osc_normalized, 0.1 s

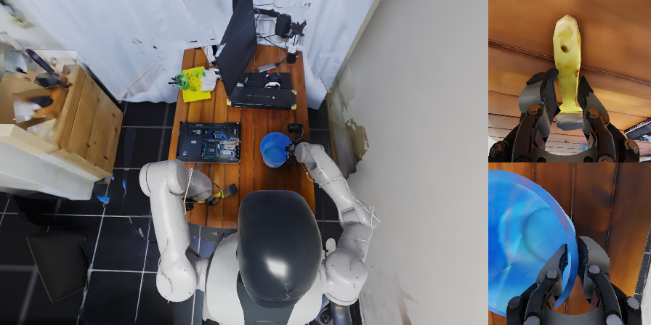R 563 -163 120, 48 17 -86, 9 -99 -14, 10. L 318 238 19, 2 -6 -100, 94 35 0, 21. Camera 75 50 1242, 34 2 -94, 3 -100 -1

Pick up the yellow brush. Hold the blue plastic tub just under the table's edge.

[-0.026, -0.033, 0.040, 0.000, 0.000, 0.000, 1.00, 0.005, -0.028, 0.055, 0.009, 0.006, 0.129, 1.00]
